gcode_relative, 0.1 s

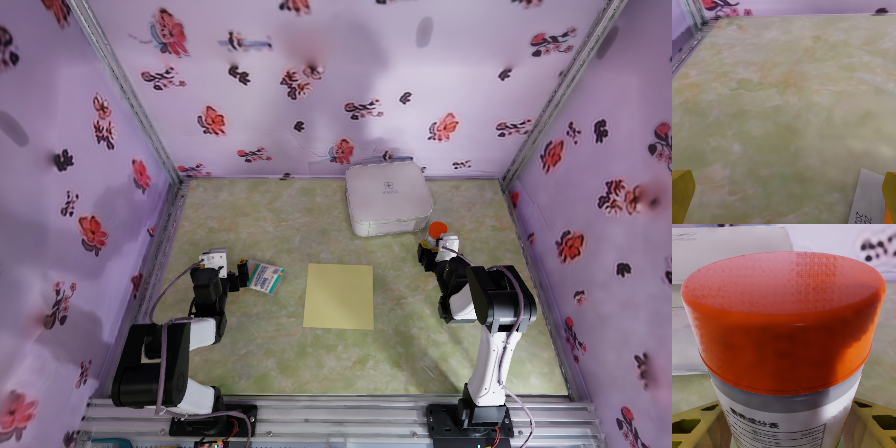R 474 -283 46, 97 8 -21, 8 -100 0, 52. L 387 337 75, 91 13 -40, 11 -99 -6, 93. Camera -83 17 985, 55 0 -83, 0 -100 0

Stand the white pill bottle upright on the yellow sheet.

T1 G91 G1 X-7.5 Y12.6 Z1.3 A0.1 B-0.2 C0.6 S35.0
